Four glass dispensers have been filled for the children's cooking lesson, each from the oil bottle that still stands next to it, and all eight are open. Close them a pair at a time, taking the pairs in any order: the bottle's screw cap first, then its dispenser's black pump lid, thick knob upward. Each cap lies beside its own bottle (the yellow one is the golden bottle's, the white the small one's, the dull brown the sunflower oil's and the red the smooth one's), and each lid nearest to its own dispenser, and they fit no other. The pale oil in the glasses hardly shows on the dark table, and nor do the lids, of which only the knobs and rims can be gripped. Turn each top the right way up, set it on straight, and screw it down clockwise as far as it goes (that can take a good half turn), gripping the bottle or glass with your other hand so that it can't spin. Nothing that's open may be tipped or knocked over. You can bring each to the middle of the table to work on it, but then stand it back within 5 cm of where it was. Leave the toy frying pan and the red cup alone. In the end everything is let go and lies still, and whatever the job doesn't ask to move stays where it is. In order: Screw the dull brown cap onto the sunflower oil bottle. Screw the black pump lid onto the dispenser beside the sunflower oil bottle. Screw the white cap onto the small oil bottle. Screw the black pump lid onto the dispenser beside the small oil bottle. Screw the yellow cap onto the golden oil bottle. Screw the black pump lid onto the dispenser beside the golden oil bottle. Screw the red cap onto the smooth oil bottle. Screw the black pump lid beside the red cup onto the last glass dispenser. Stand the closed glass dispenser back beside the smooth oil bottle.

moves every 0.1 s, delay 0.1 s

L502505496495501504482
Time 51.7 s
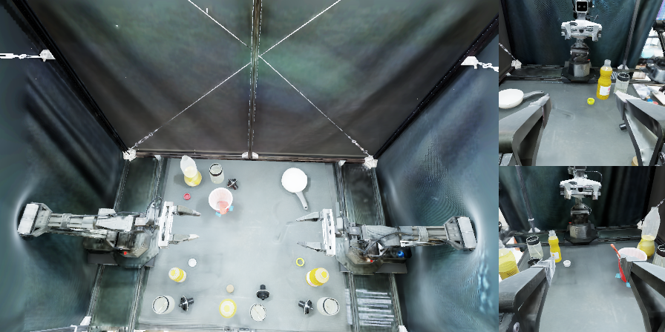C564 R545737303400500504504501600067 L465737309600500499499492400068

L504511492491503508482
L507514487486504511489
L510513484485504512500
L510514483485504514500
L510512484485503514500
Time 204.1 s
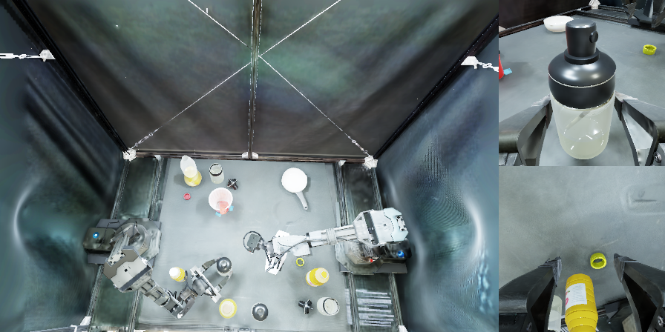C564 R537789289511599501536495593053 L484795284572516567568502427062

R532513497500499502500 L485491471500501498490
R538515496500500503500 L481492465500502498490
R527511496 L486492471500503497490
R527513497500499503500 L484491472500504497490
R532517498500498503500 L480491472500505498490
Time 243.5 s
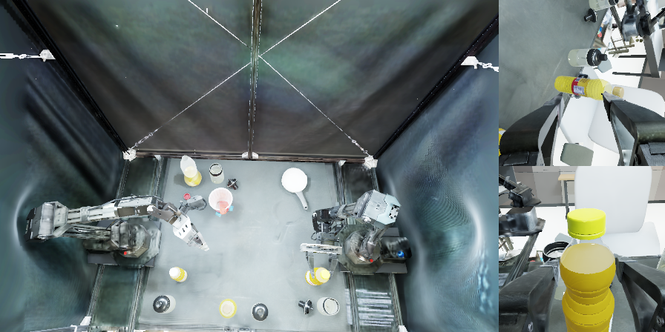C564 R573777269492503400400498508052 L469750294570560462540422451041

R502501499497501498490 L481521506487482497500
R503500499 L488518506491488499500
R503500499499500499516 L490517506493490499500
R503500499499500499516 L490517505493490500500
R503499499499500499512 L490517505493490500500
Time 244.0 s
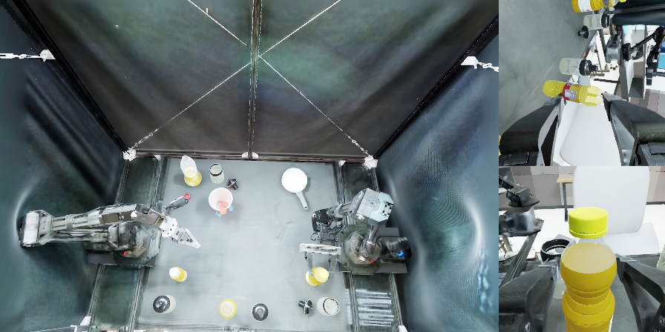C564 R573779269491502400400498509060 L461753295581549469542413473041

R502498500 L492516503495492500500
R501498500 L495515502497495501500
L496515501497497502500
L495515501497496502500
L494515502496495502500
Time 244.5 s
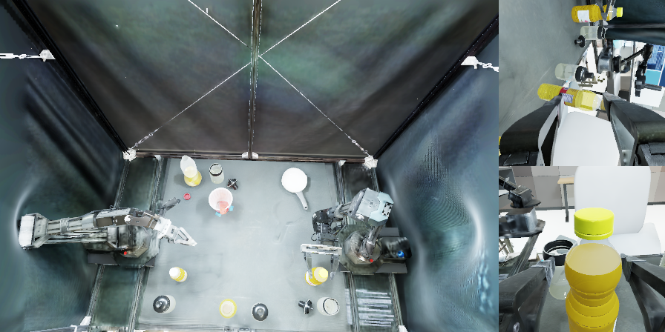C564 R574779269492501400400499508067 L458756296586544474541410484041

L494516502497495501500
L496515501498497502500
L499513500
L500512500501500503500
L500511501501501504500
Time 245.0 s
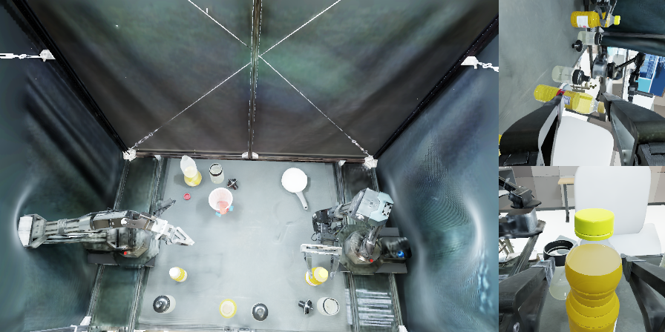C564 R574778269492501400400499508067 L456757296588541477540409490041

L501511500501501504500
L501511501501500503500
L501509501
L501507501
L500504499
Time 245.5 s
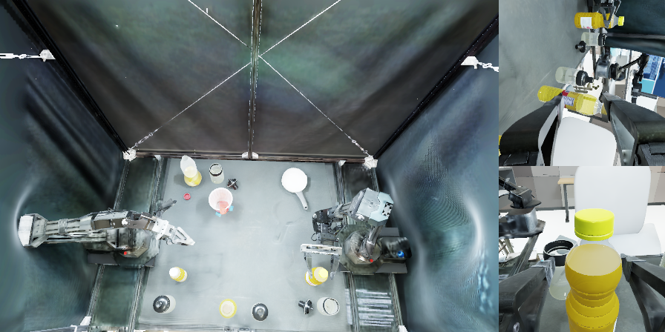C564 R574778269492501400400499508067 L456759297587543478542410489041

L500503500
hold
hold
R501500506
R501500512
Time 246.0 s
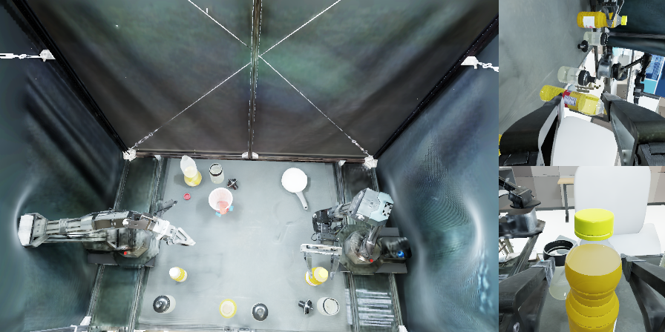C564 R574778269492501400400499508067 L456760297587544477543410489041

R501500525500501500500
R500500536501502501500
R499500531
R496499523506506503500
R494497517511509507500
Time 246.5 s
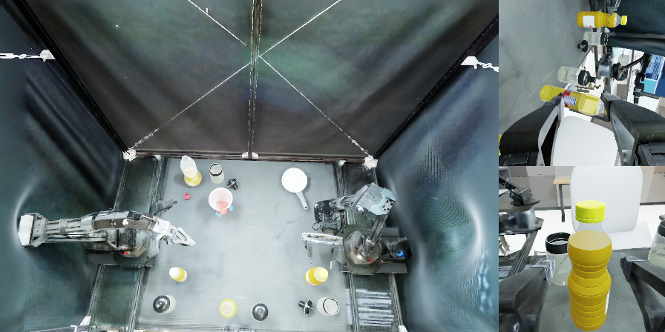C564 R575778279488502401401498512067 L456760297587544477543410489041

R491496514515512509500
R490495510515512510500
R491495506515512509500
R490495505515513509500
R490495506515513510500
